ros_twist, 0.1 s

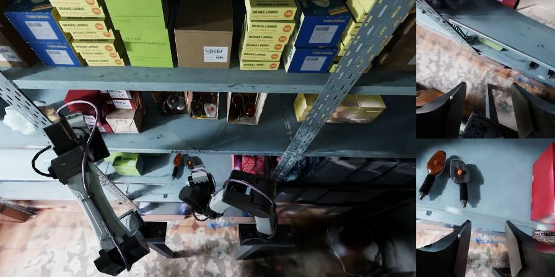R 228 5 182, 91 7 -40, 15 -98 16, 45. L 201 369 472, 67 30 -68, 41 -91 1, 59. Camera -163 -20 1143, 54 1 -84, 2 -100 1

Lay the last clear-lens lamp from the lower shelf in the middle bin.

right_twist: {linear: {x: 0.108, y: 0.075, z: -0.180}, angular: {x: 0.11, y: 0.06, z: 0.10}}
right_gripper: {position: 0.045}
left_twist: {linear: {x: 0.000, y: 0.000, z: 0.000}, angular: {x: 0.00, y: 0.00, z: 0.00}}
left_gripper: {position: 0.059}
